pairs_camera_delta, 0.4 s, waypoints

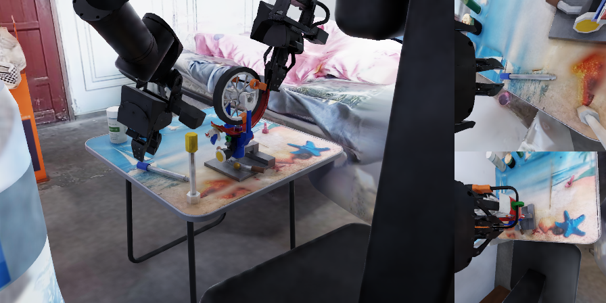R 108 -162 968, -27 95 16, 64 30 -71, 5. L -207 2 1013, -25 83 50, -48 35 -81, 33. Camera 461, 0 -92 -40

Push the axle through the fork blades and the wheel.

R: grip=-5 | L: position x=-5 y=+0 z=+3 grip=+1
